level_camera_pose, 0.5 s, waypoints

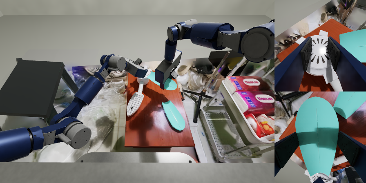R 164 528 501, 12 98 15, -62 19 -76, 73. L 42 531 605, 56 63 54, 71 -2 -70, 28. Base. Camera 640, 0 77 63, 100 -1 0
R541632375512598515438519424073 L511633401556563554571498430028 B500500500

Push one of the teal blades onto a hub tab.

R541632375512598515438519424086 L511633401555564553571498429029
